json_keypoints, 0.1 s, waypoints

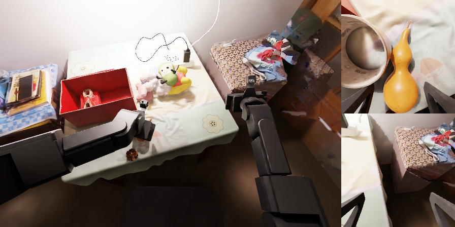R 609 -272 110, 84 -9 -53, -1 -99 16, 99. L 465 142 38, 18 -4 -98, -25 -97 -1, 74. Base. Camera 217 24 621, 50 0 -86, 1 -100 1
{"right": {"points": [507.5, -260.5, 173.4, 609.1, -212.7, 100.2, 608.1, -330.5, 119.1]}, "left": {"points": [442.5, 147.5, 156.2, 452.8, 97.0, 38.1, 476.5, 187.9, 38.7]}, "base": [0.0, 0.0, 0.000]}

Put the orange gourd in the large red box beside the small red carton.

{"right": {"points": [506.9, -260.2, 172.2, 608.7, -212.5, 99.3, 607.4, -330.3, 118.1]}, "left": {"points": [437.7, 148.1, 152.3, 447.1, 97.2, 34.3, 471.1, 187.8, 34.4]}}
